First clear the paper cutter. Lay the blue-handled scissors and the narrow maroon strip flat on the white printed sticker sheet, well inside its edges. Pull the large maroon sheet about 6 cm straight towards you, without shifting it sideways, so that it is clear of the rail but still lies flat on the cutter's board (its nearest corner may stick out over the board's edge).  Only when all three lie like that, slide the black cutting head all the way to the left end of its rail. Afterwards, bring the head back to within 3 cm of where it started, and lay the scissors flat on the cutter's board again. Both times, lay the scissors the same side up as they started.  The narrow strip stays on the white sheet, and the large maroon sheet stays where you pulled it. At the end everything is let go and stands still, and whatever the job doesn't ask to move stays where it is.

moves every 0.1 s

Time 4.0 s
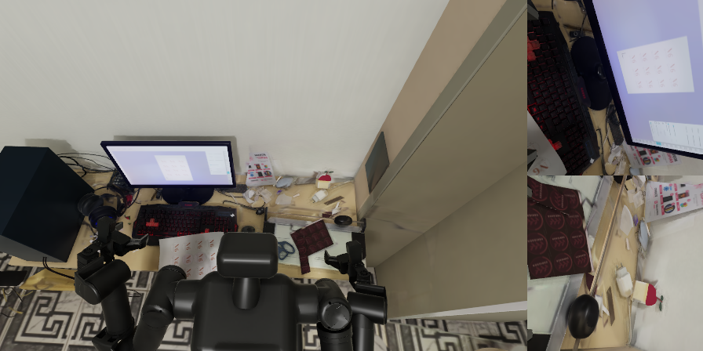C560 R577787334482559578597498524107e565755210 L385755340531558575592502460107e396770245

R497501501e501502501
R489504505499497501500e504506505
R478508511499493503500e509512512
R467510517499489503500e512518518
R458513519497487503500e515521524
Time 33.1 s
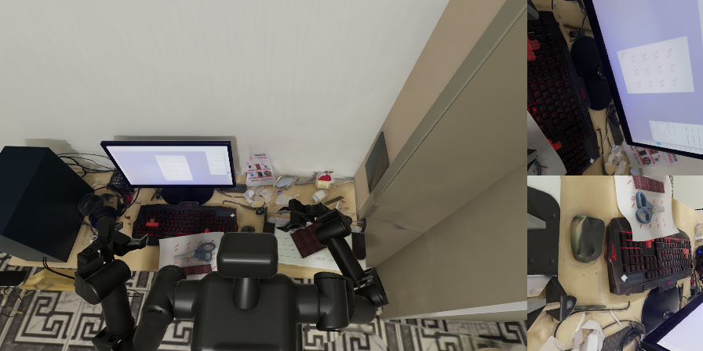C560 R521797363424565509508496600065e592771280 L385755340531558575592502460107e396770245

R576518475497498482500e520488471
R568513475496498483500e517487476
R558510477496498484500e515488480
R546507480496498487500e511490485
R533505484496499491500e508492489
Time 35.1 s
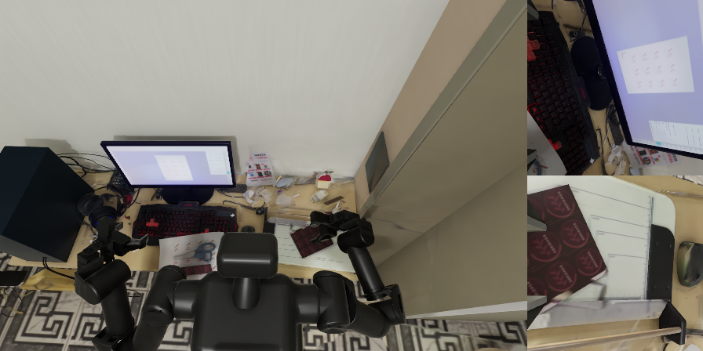C560 R555809353447585502504499600061e600765268 L385755340531558575592502460107e396770245

R498527499e503497500
R500516498
R499508500
R499505500
R499504501
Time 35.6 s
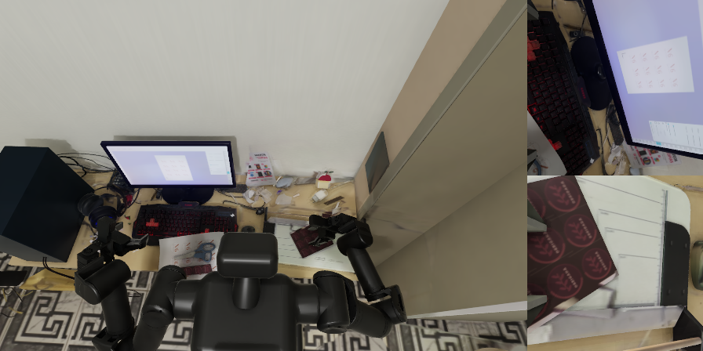C560 R555816353447585501503501600060e601764268 L385755340531558575592502460107e396770245

R498505501
R498504497
R499504494e503496494
R499504490500500502500
R499504488
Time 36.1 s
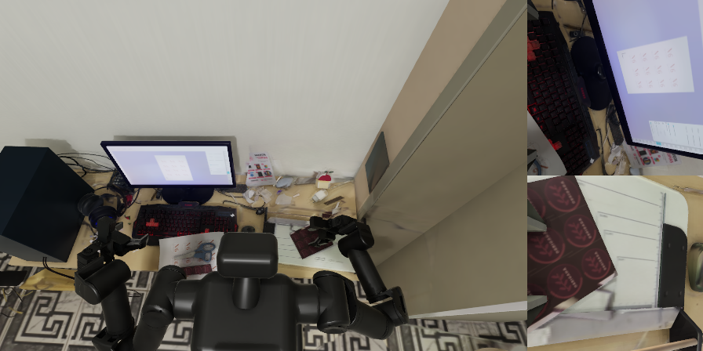C560 R555816352446584503503499600061e602763267 L385755340531558575592502460107e396770245

R499505487499500502500
R499504487
R499504487
R499505487498500502500
R500504488
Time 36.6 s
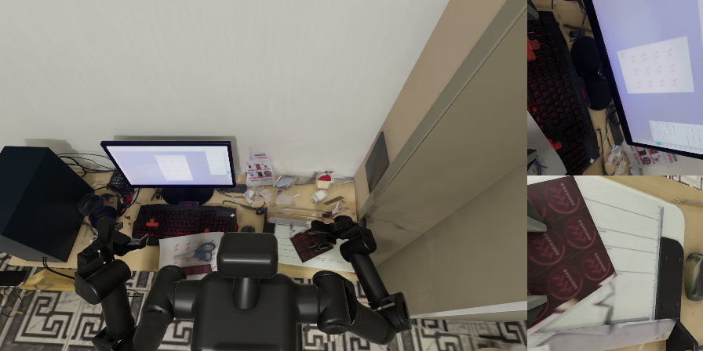C560 R555816347443582502502499600061e602762262 L385755340531558575592502460107e396770245

R500505488499501502500
R500504488
R499504487
R499505487498500502500
R499504487
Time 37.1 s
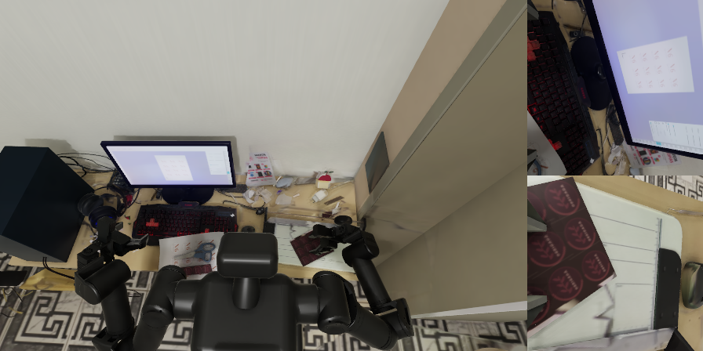C560 R555816343441581503502498600061e602761258 L385755340531558575592502460107e396770245

R500504488498501502500
R499504488
R499504488499500502500
R499504488
R499505489499501502500
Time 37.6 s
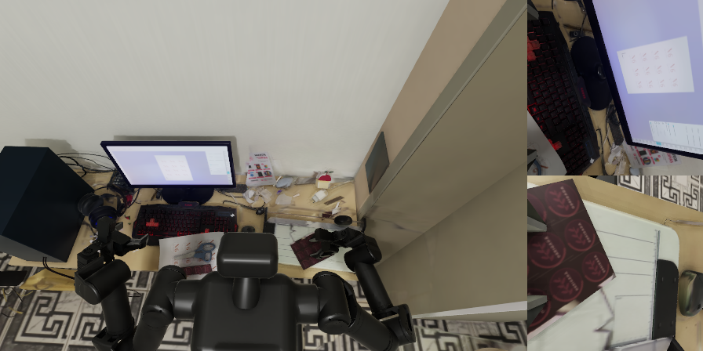C560 R555815339439579503502498600060e602760253 L385755340531558575592502460107e396770245

R499504490
R499504490
R499505490
R499505491499500501500
R499504491498500502500
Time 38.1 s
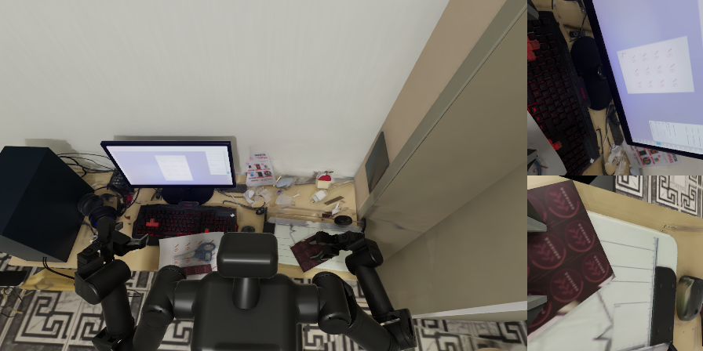C560 R555815336438578503502498600060e602760251 L385755340531558575592502460107e396770245

R500505493
R500505495
R500505496
R500505496
R500504496
R500504496
R500505496
R500505496
R500504496
R500504496
R500505496
R500505497
R500504497
R500504496
R500503497
R500501499
R500500499
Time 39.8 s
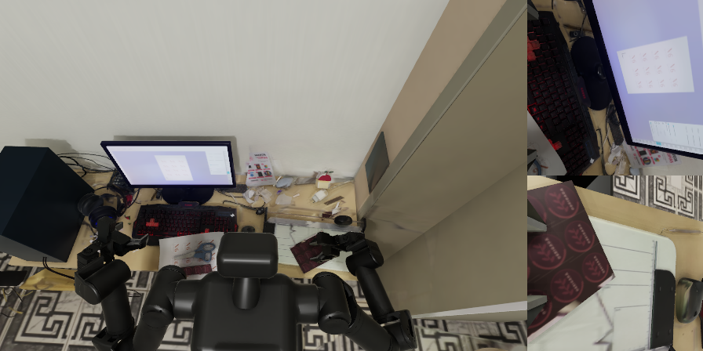C560 R555815335437578502503500600060e602760250 L385755340531558575592502460107e396770245

hold
R500500500
R500499500
R499474500
R499449500
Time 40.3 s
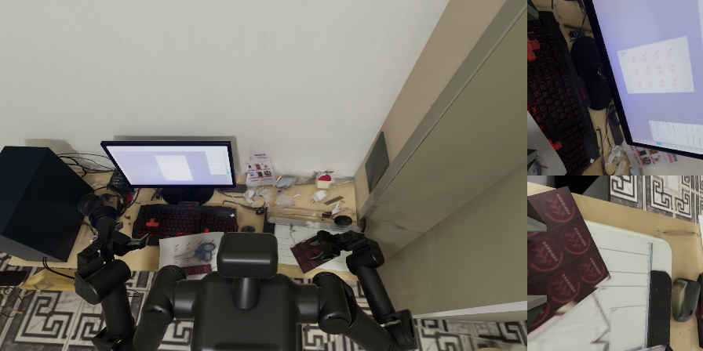C560 R555809334437578501503502600060e602759250 L385755340531558575592502460107e396770245

R500457502
R500479501
R500493499
R499497500
hold
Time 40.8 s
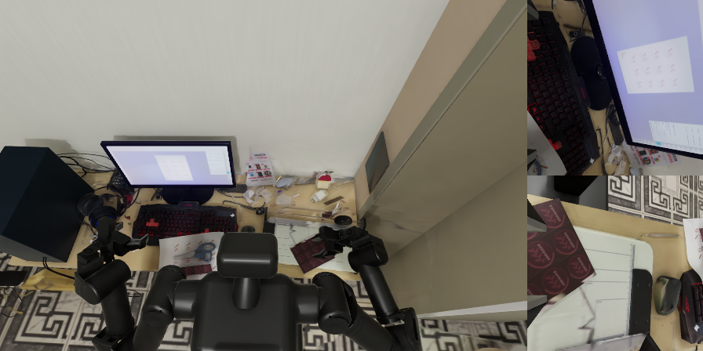C560 R555801335437578502503501600060e604757250 L385755340531558575592502460107e396770245

hold
R499499501e500500501
R496499506501499499500e502501507
R494499513501497498500e505501517
R493498520501495497500e508501528
R495499525501494495500e510499536
R497498529501494492500e512495541
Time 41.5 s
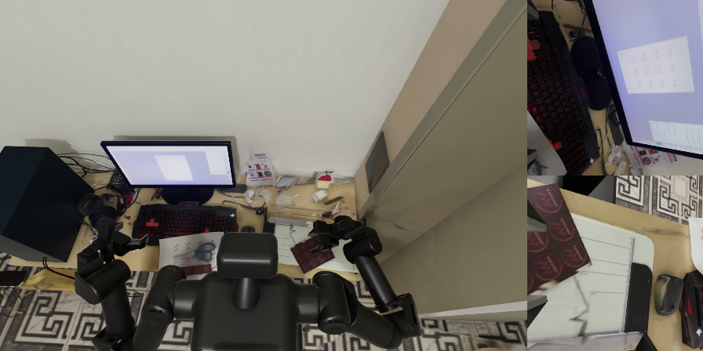C560 R552801340440580498497501600060e606757258 L385755340531558575592502460107e396770245

R502497532501494490500e513490544
R509496533501494488500e513485545
R517495534501496485500e513479544
R526492534501499484500e513474540
R535489533501501483500e513469535
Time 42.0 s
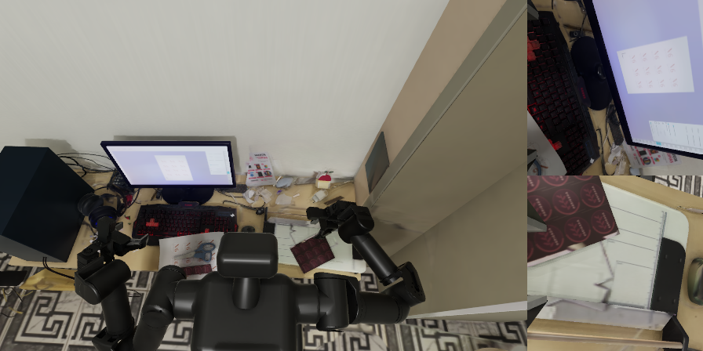C560 R560801356463593494491503600060e612747280 L385755340531558575592502460107e396770245

R544487531501503482500e512467529
R549484529502505482500e511466523
R552481525502507482500e510467517
R552480521502508484500e508470511
R548480516502508487500e507474506
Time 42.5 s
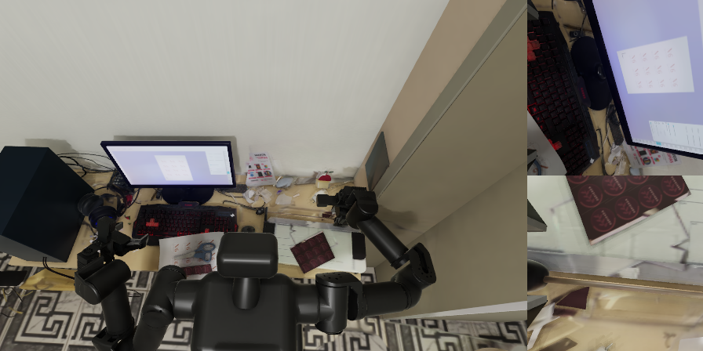C560 R583794368491600498502503600060e617733290 L385755340531558575592502460107e396770245

R542482512502507489500e506478503
R532485508502505492500e504484501
R519489505501503496500e502491500
R508494503e501496500
R503497502
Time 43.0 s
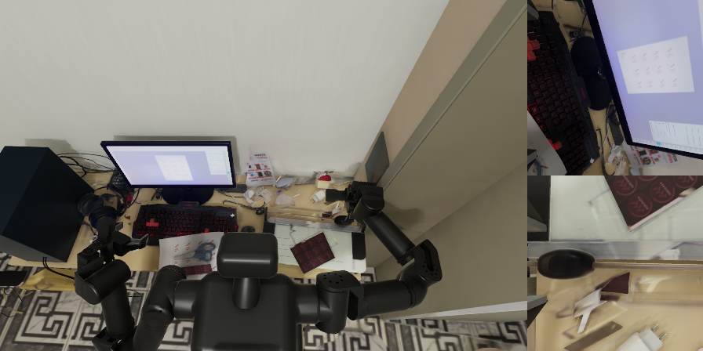C560 R594790370500600499509501600060e619727290 L385755340531558575592502460107e396770245

R501498502
R501498502
R500498502
R500498502
hold
hold
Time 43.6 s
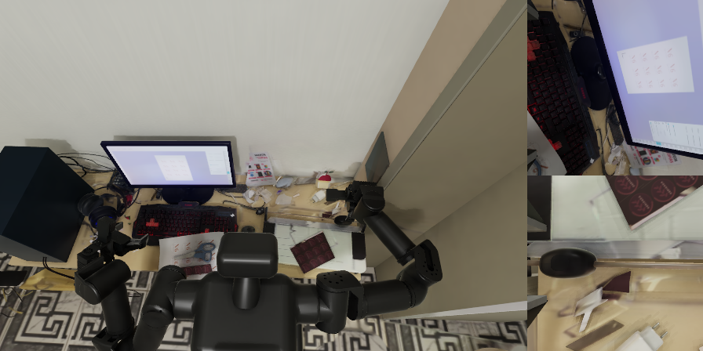C560 R595789371500600499509501600060e619727290 L385755340531558575592502460107e396770245

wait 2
R500515500500500500506
R500530499500500500506
R499537496
R499532495
R500526496
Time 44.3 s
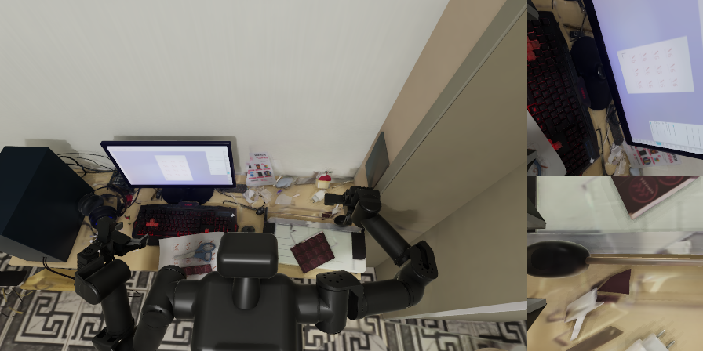C560 R595801371500600501509499600065e618730291 L385755340531558575592502460107e396770245

R500522496
R500518496
R500515497
R500513497
R499512497
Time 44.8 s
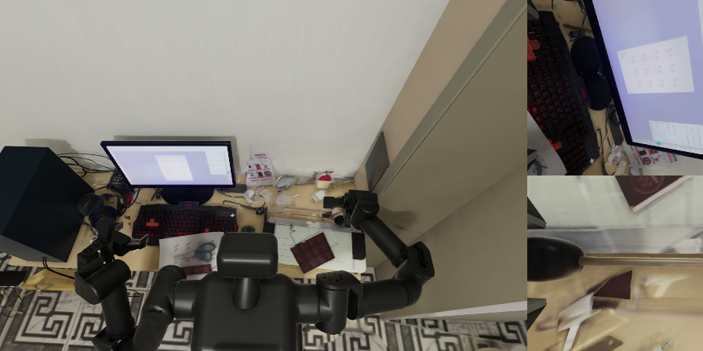C560 R595808371500600500509500600065e617732291 L385755340531558575592502460107e396770245

R499510497
R500509497
R500508497
R500508497
R499509497
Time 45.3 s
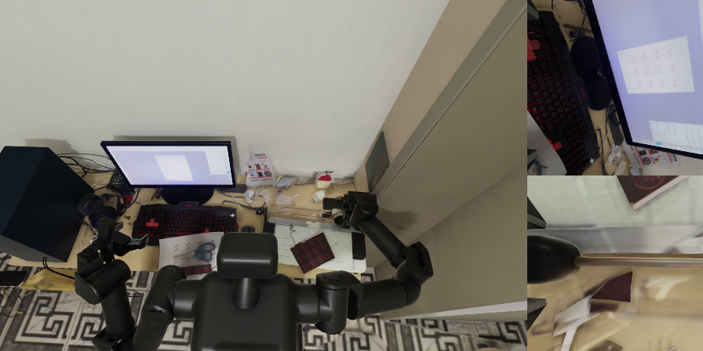C560 R595810371500600500509500600065e616733291 L385755340531558575592502460107e396770245

R499507497
R499504497
R500503498
R500503498
R500503498
R499503498
R499502498
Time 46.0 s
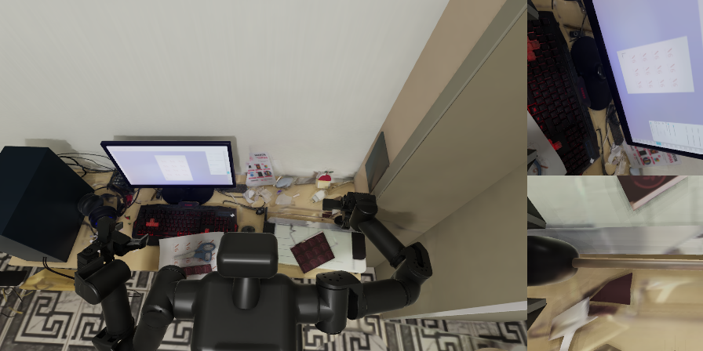C560 R595812371500600500509500600065e616734291 L385755340531558575592502460107e396770245

hold
hold
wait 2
R500500500500500500495
R500500500500500500495
R500500500500500500491
